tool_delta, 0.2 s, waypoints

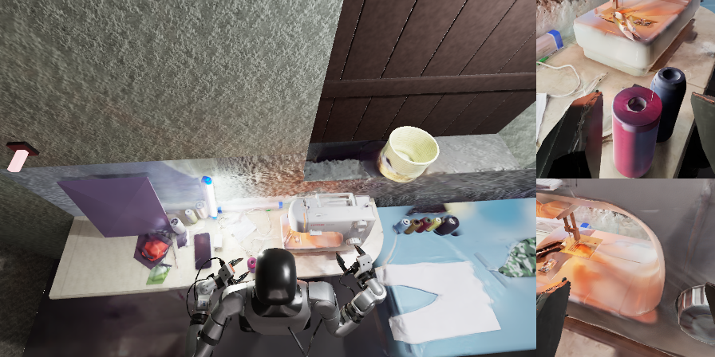R 320 1012 262, -38 26 89, 92 4 38, 80. L -82 1063 216, 80 23 55, 57 0 -82, 51. Camera 1217, 1 86 50, 100 -1 0

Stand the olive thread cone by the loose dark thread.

R500500500500500500500 L500500500500500500499
